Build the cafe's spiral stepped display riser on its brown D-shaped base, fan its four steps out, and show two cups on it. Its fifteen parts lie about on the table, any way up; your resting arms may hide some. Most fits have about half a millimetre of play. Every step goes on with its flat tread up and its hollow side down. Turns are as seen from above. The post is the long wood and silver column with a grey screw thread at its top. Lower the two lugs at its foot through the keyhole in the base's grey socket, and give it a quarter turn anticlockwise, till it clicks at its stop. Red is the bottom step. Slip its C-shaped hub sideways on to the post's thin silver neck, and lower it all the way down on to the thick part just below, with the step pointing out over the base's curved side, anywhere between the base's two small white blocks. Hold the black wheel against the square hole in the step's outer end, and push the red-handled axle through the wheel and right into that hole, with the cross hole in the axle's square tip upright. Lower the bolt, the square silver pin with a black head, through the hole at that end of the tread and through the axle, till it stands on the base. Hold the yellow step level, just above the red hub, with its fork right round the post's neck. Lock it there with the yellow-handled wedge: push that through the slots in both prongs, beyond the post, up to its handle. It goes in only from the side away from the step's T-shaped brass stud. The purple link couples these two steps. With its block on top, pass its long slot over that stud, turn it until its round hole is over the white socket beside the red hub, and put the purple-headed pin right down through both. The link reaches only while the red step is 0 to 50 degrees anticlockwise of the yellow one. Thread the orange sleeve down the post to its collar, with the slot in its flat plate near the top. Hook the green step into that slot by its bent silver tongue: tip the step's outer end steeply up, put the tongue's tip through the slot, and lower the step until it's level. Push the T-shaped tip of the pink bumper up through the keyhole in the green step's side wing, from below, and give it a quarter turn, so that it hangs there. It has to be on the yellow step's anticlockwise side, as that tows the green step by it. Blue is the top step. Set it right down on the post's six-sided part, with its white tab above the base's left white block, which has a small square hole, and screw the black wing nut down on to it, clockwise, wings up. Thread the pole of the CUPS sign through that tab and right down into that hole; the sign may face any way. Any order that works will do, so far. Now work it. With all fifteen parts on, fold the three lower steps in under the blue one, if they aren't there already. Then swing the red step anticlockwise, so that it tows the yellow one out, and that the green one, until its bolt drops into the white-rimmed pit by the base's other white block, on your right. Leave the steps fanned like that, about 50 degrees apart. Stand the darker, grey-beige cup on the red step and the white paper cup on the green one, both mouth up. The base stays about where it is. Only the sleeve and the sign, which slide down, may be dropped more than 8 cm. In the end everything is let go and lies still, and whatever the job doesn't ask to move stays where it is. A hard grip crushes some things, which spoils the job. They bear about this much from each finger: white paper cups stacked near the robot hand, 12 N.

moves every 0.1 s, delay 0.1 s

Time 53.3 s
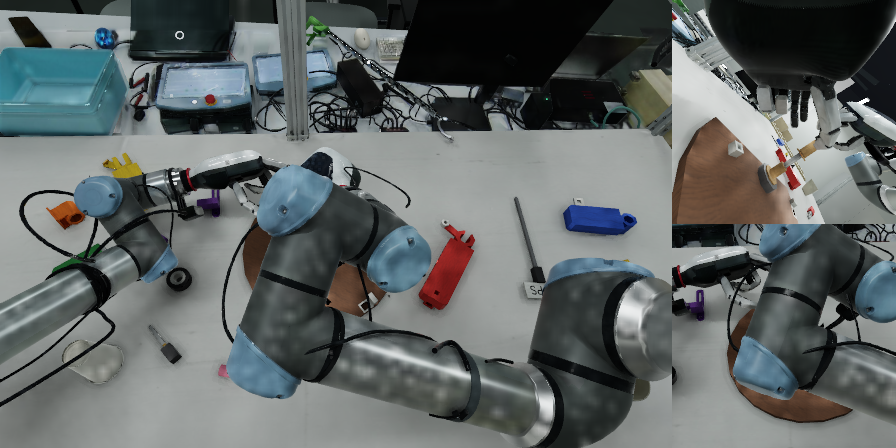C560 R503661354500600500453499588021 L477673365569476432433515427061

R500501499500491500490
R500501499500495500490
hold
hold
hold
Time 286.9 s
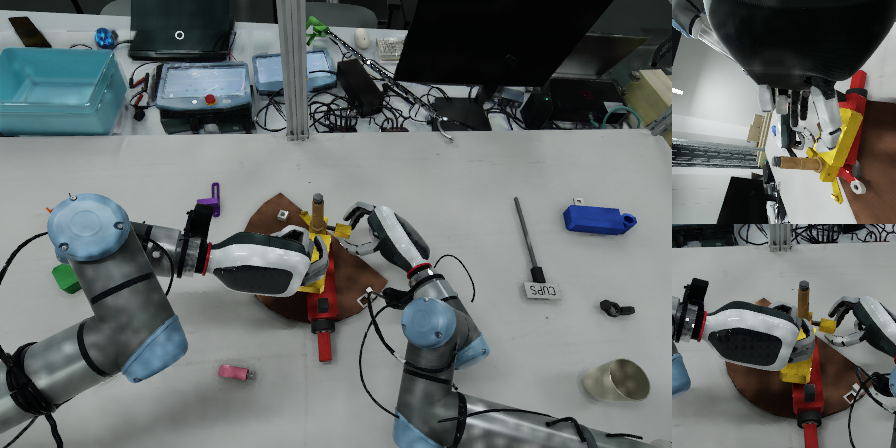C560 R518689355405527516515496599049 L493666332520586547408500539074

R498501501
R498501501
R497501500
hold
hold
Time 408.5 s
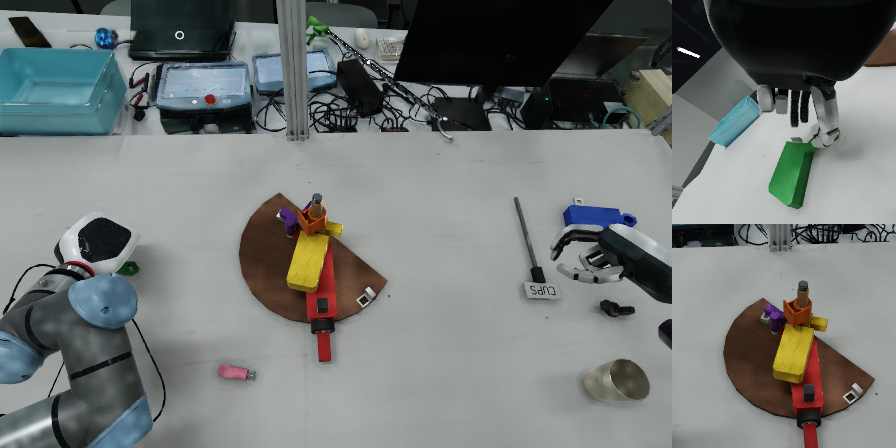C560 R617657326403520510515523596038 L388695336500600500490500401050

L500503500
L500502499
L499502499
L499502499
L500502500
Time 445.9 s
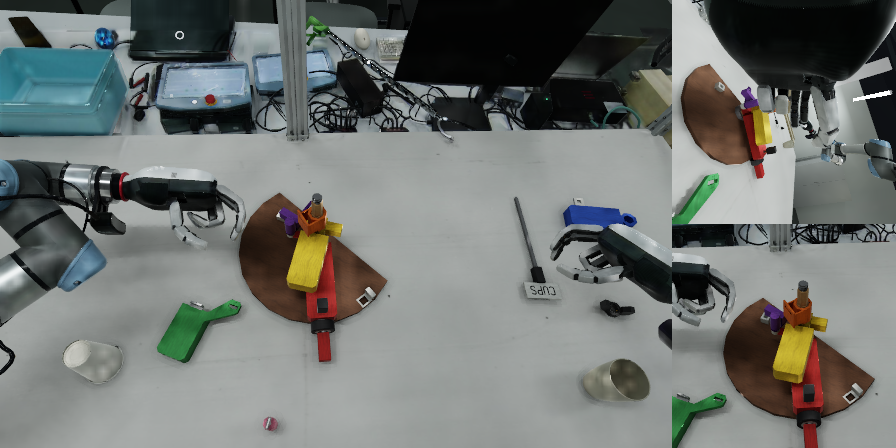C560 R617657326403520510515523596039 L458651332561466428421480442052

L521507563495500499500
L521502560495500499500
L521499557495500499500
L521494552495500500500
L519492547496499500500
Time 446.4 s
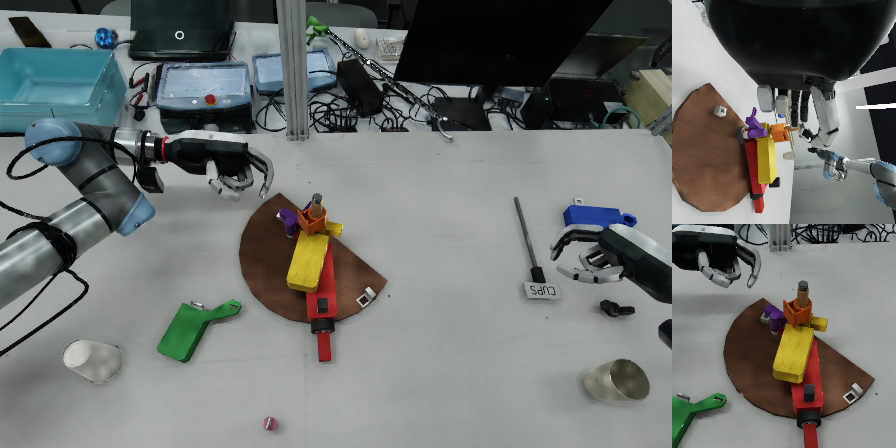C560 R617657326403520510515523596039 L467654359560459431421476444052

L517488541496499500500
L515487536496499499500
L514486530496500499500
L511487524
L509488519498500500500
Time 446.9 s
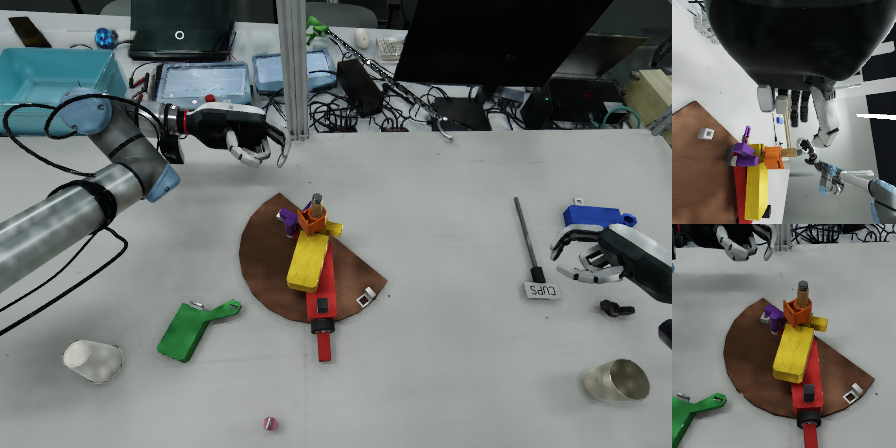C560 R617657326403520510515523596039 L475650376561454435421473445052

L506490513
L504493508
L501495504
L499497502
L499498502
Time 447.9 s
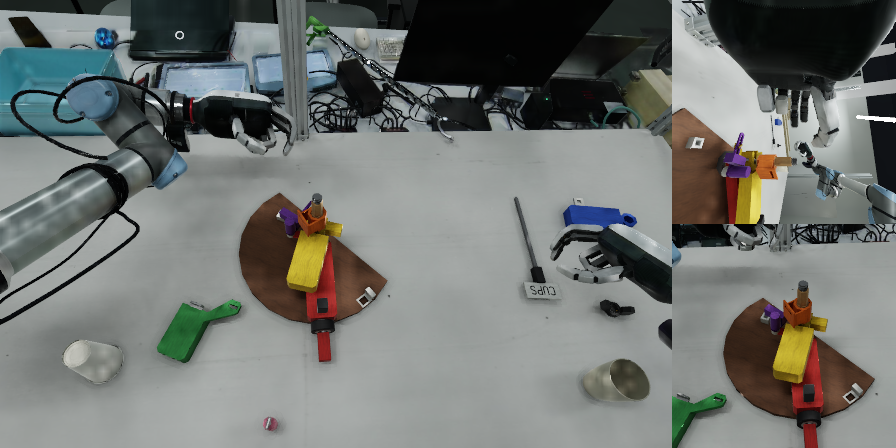C560 R617657326403520510515523596039 L477647380561454436421472446052

R490488498507491488506
R486482497510488483510
R486482497510488483510
R485481497510488484514
R485481497510488484511
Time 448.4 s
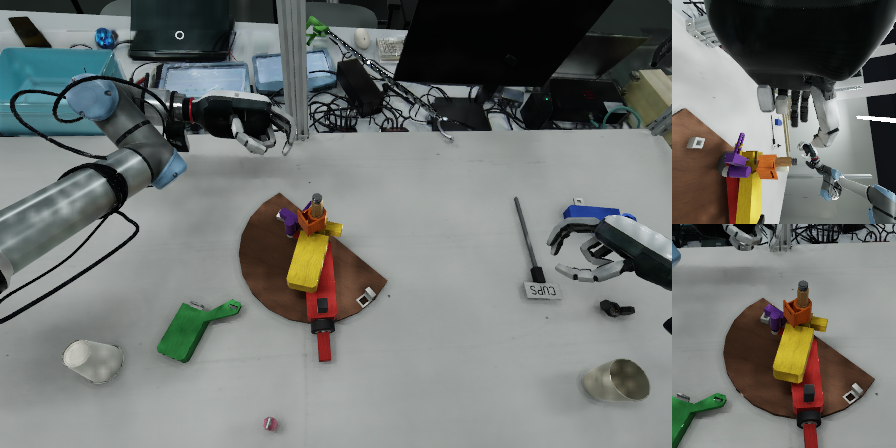C560 R612651325408538500505510599045 L477647380561454436421472446052

R485482497510488484513
R486482497510488483510
R486482498510488483514
R486481498510488483511
R485481498510488484514
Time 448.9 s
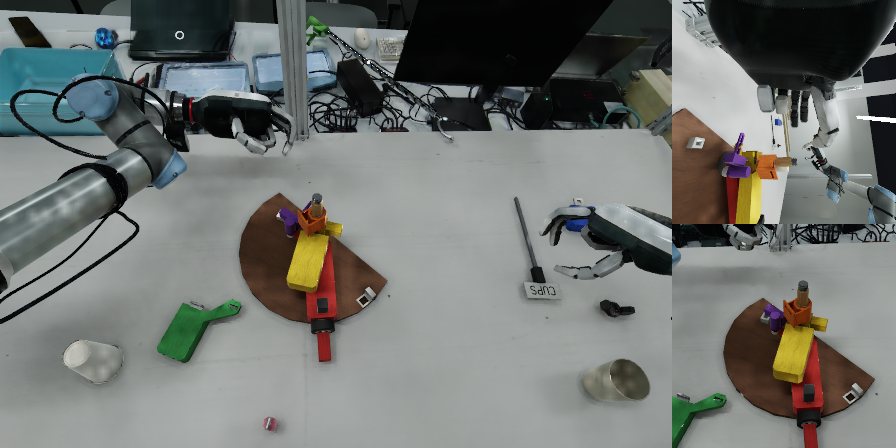C560 R606643323422561492487496599060 L477647380561454436421472446052

R485481497510488484511
R485481497510488484514
R486481497509488484511
R486482498509488484510
R486482497510488483507
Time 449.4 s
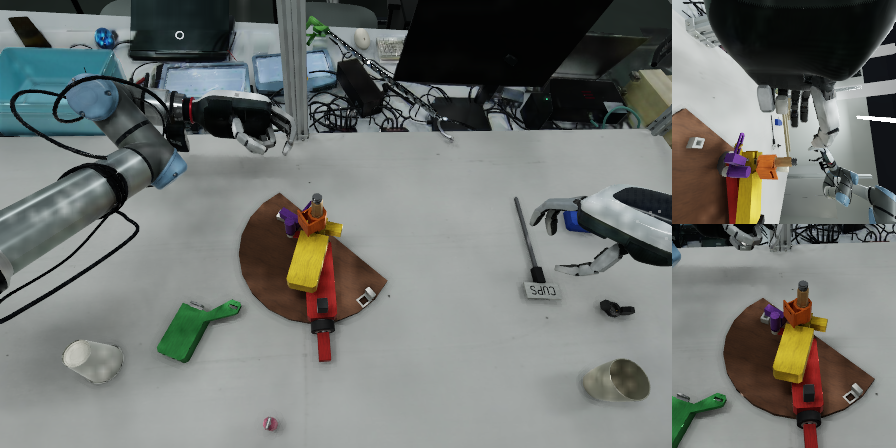C560 R600635322442580489466488593074 L477647380561454436421472446052

R485482497510488483505
R485481497510488483500
R485481498510488484505
R486481497510488484505
R486481497510488484500
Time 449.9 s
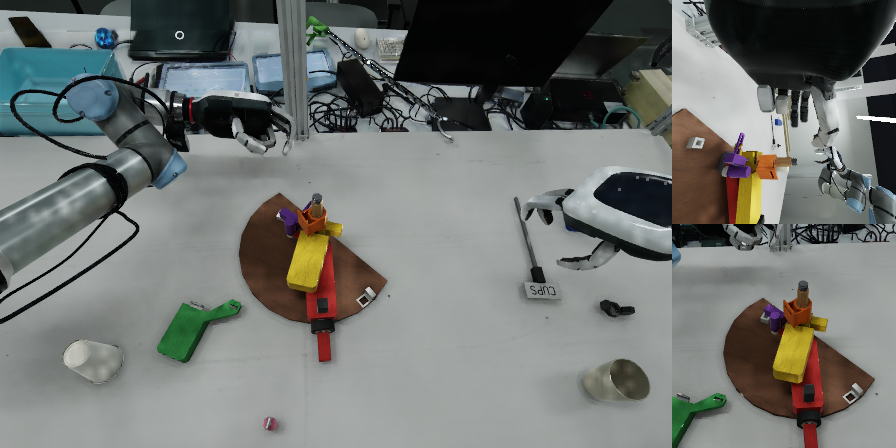C560 R594627321467594494446486583076 L477647380561454436421472446052

R486481497510488484500
R490488498507492490500
R495495499503497496500
hold
hold
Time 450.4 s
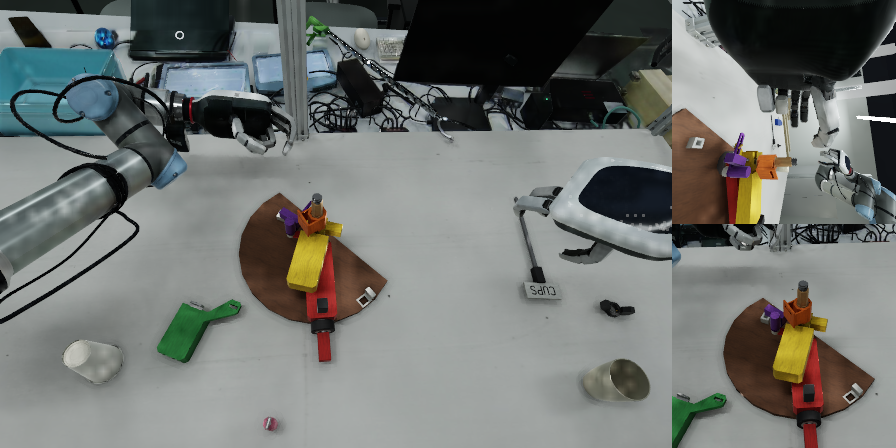C560 R590622320483598501434488575076 L477647380561454436421472446052

hold
R494503503500499499500
R480512512501498498500
R459526524502497497500
R434540533504496497500
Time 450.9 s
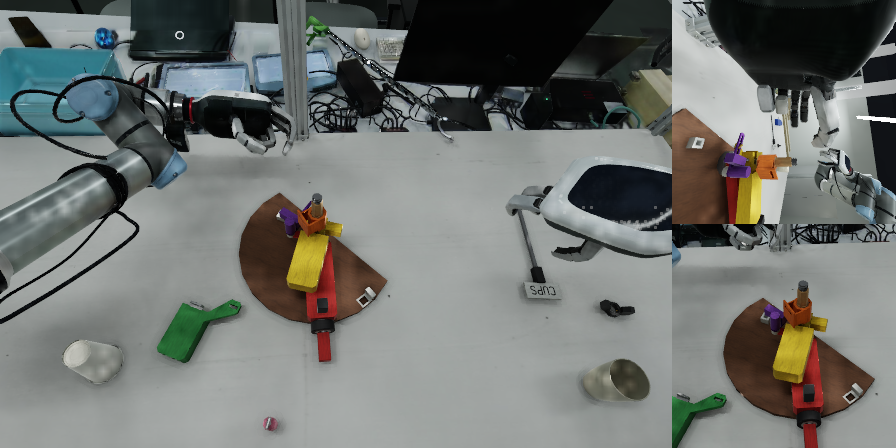C560 R586624323484599502433488574076 L477647380561454436421472446052

R410551533505495496500
R387558524506494495500
R370562508506494494500
R359561488506494494500
R407538486504496496500
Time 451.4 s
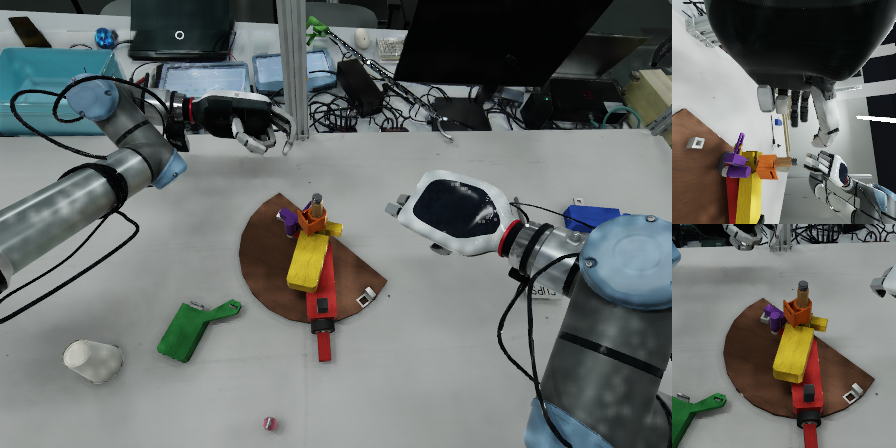C560 R540648333491599509427487567076 L477647380561454436421472446053

R406532472504496496500
R401530458504496496500
R409527459503497496500
R420517453503497497500
R424512446503498496500
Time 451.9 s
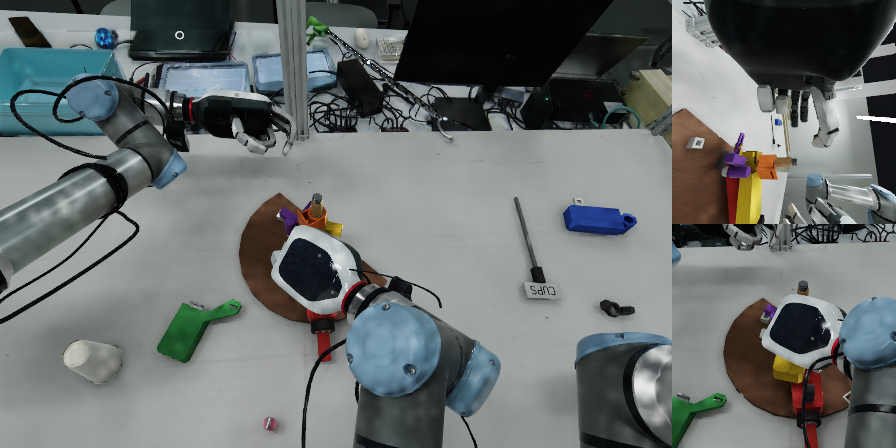C560 R497663318497599514422488562076 L477646380561454436421472446053

R406512428503496495500
R431503442503498496500
R459500462502498498500
R482500482
R496500496
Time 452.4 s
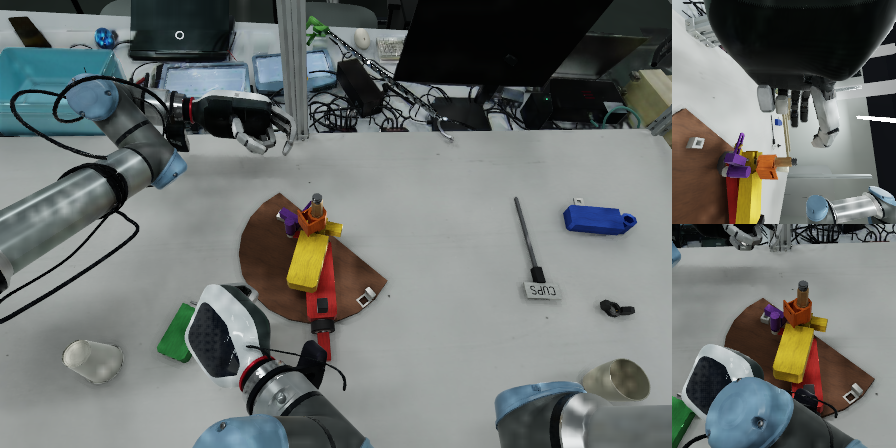C560 R468666295501598518419490558076 L477646380561454436421472446053

hold
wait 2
R495503499501499499500
R490507498502498498500
R486510497502497497500
R486510496502498497500
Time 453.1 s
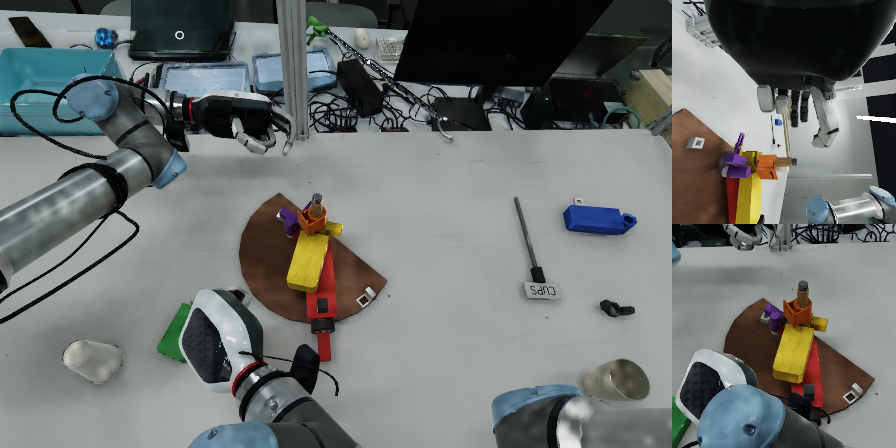C560 R465668294502598520418491557076 L477646380561454436421472446053

R486509496502498498500
R486509496503498498500
R488508498503497498500
R487508497503497497500
R487508497502497498500
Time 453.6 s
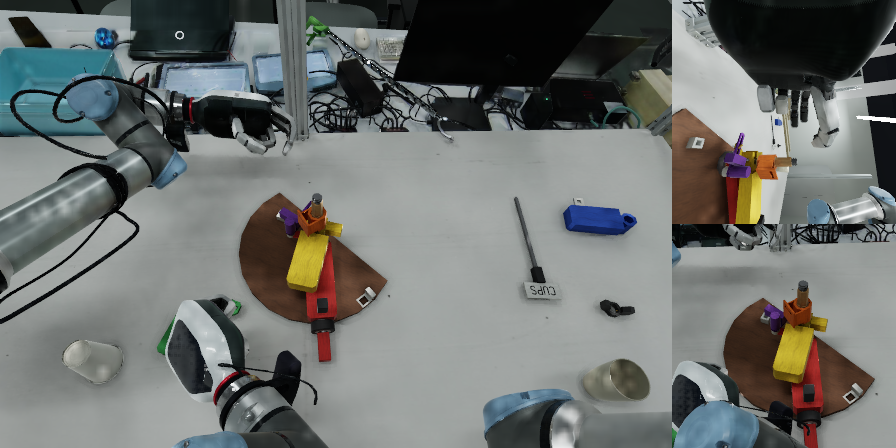C560 R460672293505597524416492553076 L477646380561454436421472446053

R485509496502497498500
R486510497503497498500
R485510496503498497500
R486509496503498497500
R487507497502498498500
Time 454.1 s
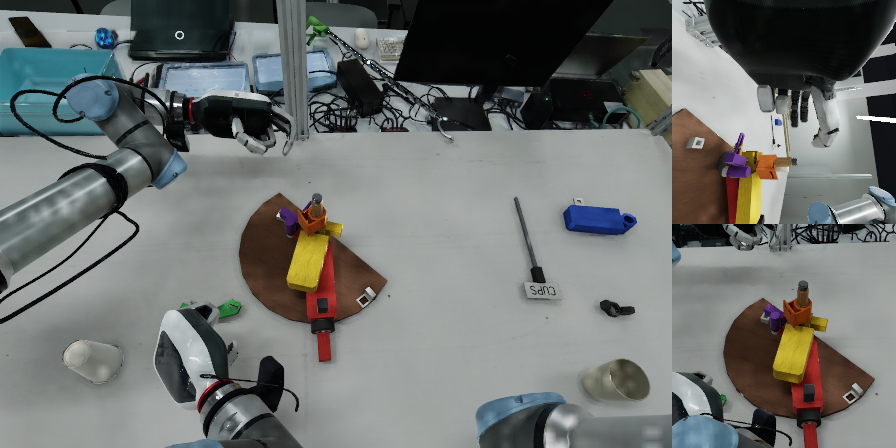C560 R454676292508596528413493550076 L477646380561454436421472446053

R488508497502497498500
R487509497502497498500
R486510496503497498500
R485509496503497498500
R486509496503498498500
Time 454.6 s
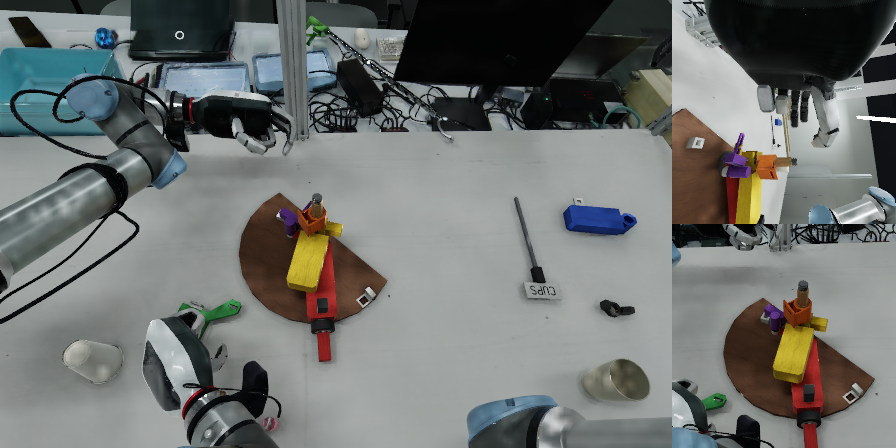C560 R448680291510594532411494546076 L477646380561454436421472446053

R486509497502498497500
R488508497502498498500
R487508497502497498500
R487508497503497498500
R485510496503497497500
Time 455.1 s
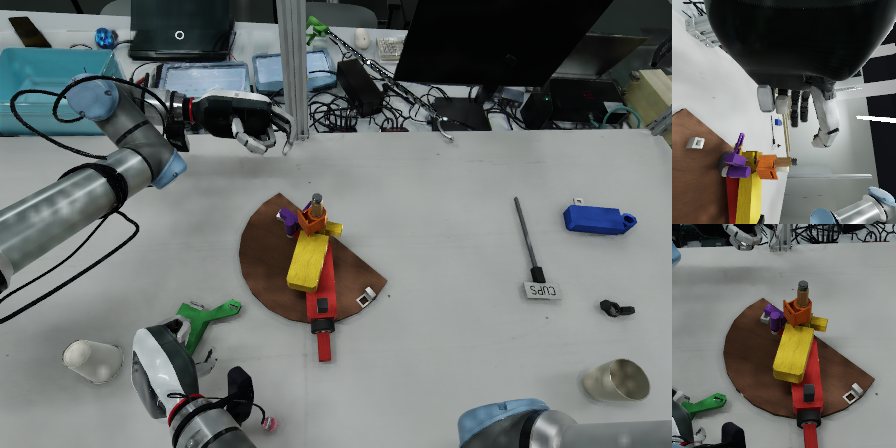C560 R443684290512592536409496542076 L477646380561454436421472446053

R485509496503497497500
R486508496502498498500
R487508497502498498500
R488508497502498498500
R492505498
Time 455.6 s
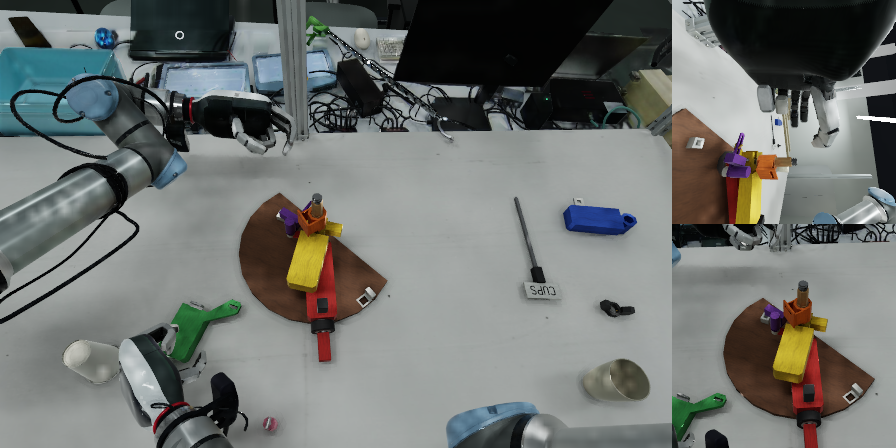C560 R437688288515590540408498539076 L477646380561454436421472446053

R492504497501498499500
R492504497501498499500
R491505497
R492505498502499499500
R492504498
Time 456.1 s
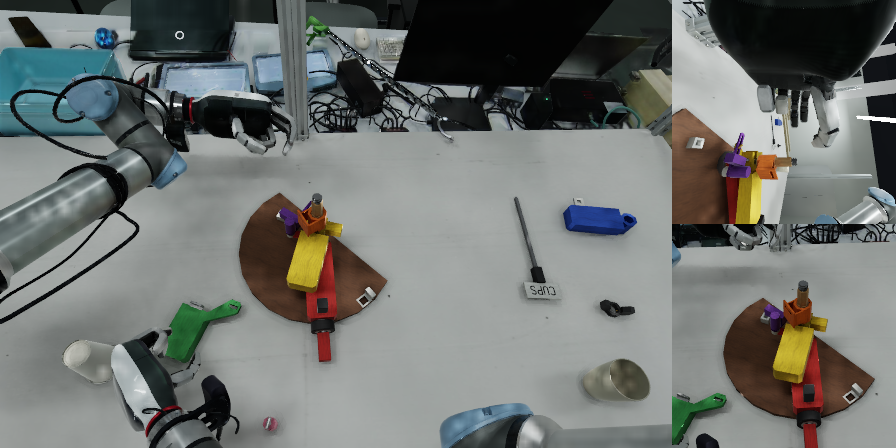C560 R434691288515589543407499536076 L477646380561454436421472446053

R493504498502499499500
R494503498
R495503498501498499500
R495502498
R495502498
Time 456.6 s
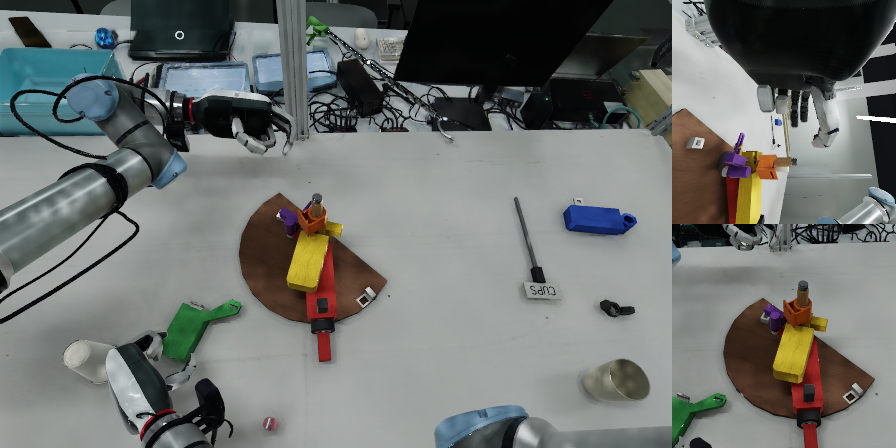C560 R431692287516588545406499535076 L477646380561454436421472446053

R495502499501500499500
R495502499
R496501499
R497501499500499500500
R497501499
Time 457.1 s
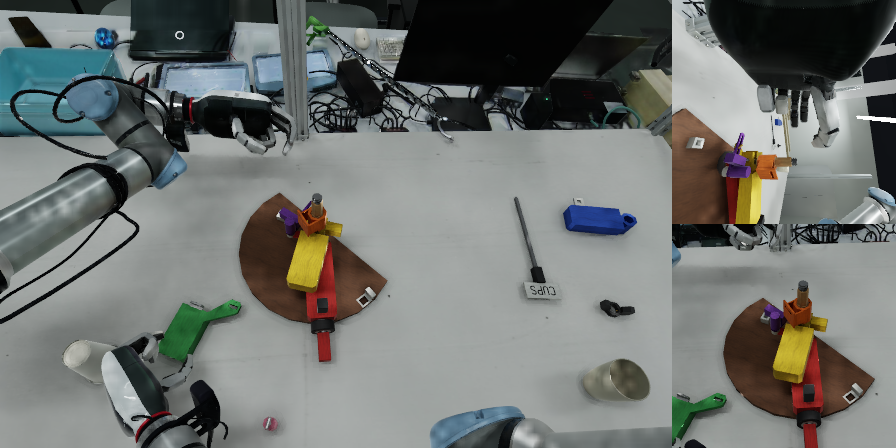C560 R430693287517587546406500534077 L477646380561454436421472446053

R497502499
R498502500501500499500
R497501500
R496500500
R496501499
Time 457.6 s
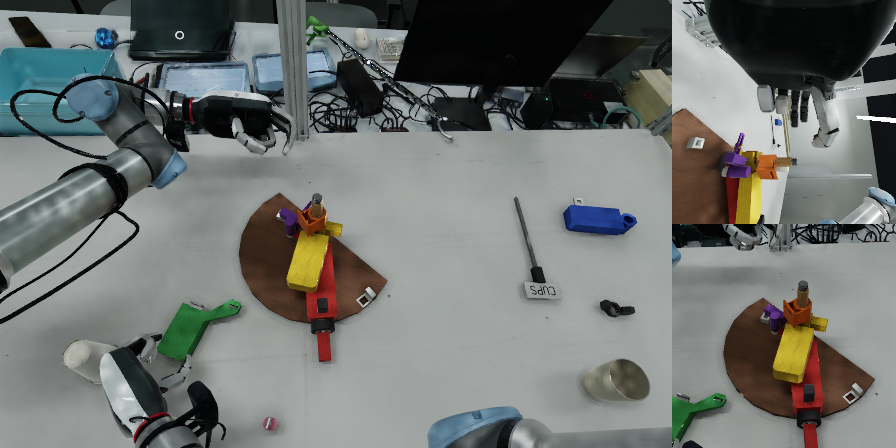C560 R429694287517587546406501533077 L477646380561454436421472446053

R497501499500499500500
R497501499
R497501498
R499502500501500500500
hold
